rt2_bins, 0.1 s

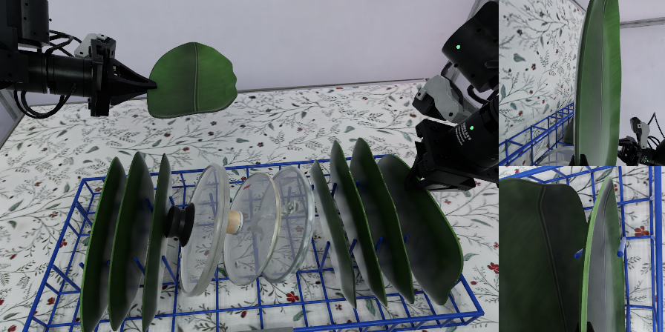R 298 -238 152, 23 29 -93, -8 -95 -31, 2. L 500 142 207, 30 -87 -39, 2 -40 92, 2. Camera 37 -11 486, 69 -1 -73, -6 -100 -3

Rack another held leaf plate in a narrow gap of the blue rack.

0 128 128 128 128 128 128 255 128 128 128 128 128 128 255
